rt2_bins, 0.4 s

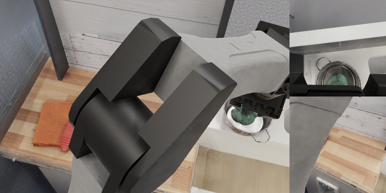R 379 -248 50, 51 -4 -86, -13 -99 -2, 39. Camera -12 -128 603, 55 14 -82, 25 -97 0

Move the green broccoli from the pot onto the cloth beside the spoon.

0 128 128 128 127 128 128 114
